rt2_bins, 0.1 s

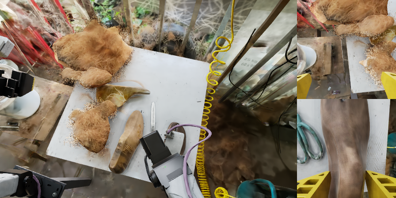R 235 -129 74, 27 -11 -96, 6 -99 13, 45. L 282 353 308, 49 0 -87, 0 -100 0, 94. Camera 158 -73 762, 36 12 -93, 31 -95 0

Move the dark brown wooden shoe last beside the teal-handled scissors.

0 128 128 127 128 128 128 255 128 128 128 128 128 128 0
